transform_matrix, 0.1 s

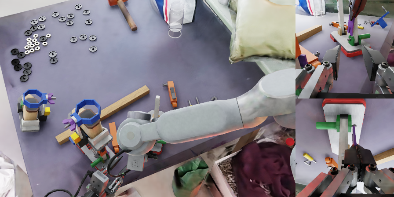R 532 -138 97, 39 -26 -88, 56 83 0, 3. L 483 -35 73, 48 -87 -10, -88 -48 0, 34. Camera 107 52 1030, 50 -23 -84, -42 -91 0
right matrix: -0.732 0.558 0.390 0.532 0.493 0.830 -0.262 -0.138 -0.470 0.001 -0.883 0.097; gripper: 0.003
left matrix: 0.046 -0.877 0.478 0.483 -0.083 -0.480 -0.873 -0.035 0.995 0.000 -0.095 0.073; gripper: 0.034

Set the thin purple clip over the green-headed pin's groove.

right matrix: -0.733 0.556 0.393 0.532 0.492 0.831 -0.258 -0.137 -0.470 0.004 -0.883 0.094; gripper: 0.000
left matrix: 0.047 -0.878 0.477 0.483 -0.082 -0.479 -0.874 -0.035 0.996 0.002 -0.095 0.073
